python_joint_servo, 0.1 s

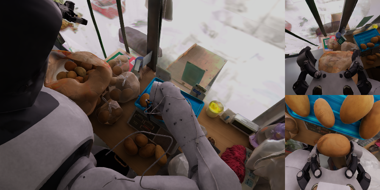R joints 0 -40 -1 -110 -6 38 79, 389 -178 199, 10 5 -99, 39 -92 -1, 88. L joints 65 -22 -106 -121 11 12 -74, 460 350 489, 79 -21 -57, -26 -97 1, 120. Camera 60 -326 958, 42 33 -85, 61 -79 0
right.servo_j([-0.001, -0.696, -0.011, -1.914, -0.097, 0.662, 1.387])
right.gripper.move(0.088)
left.servo_j([1.131, -0.385, -1.854, -2.108, 0.189, 0.211, -1.300])
left.gripper.move(0.120)

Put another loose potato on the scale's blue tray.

right.servo_j([0.083, -0.790, -0.093, -1.795, -0.031, 0.611, 1.351])
right.gripper.move(0.048)
